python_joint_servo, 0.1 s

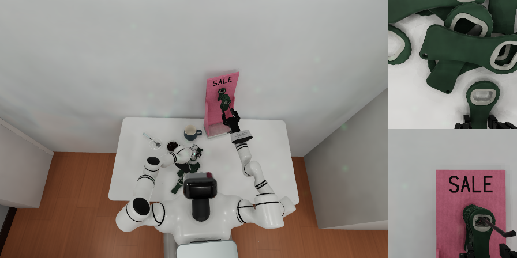R joints 5 107 -112 -105 -46 18 71, 517 -172 376, 98 22 0, 22 -98 2, 44. L joints -68 -118 -24 -34 -67 28 -20, 433 -3 17, 35 -26 -90, 59 81 0, 30. Camera -107 21 1411, 46 0 -89, -3 -100 -1
right.servo_j([0.094, 1.871, -1.952, -1.831, -0.806, 0.312, 1.243])
right.gripper.move(0.044)
left.servo_j([-1.180, -2.051, -0.419, -0.597, -1.175, 0.494, -0.357])
left.gripper.move(0.030)

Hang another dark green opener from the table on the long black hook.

right.servo_j([-0.110, 1.800, -2.060, -2.025, -0.802, 0.344, 1.211])
right.gripper.move(0.045)
left.servo_j([-1.219, -1.889, -0.361, -0.872, -1.089, 0.570, -0.585])
left.gripper.move(0.000)
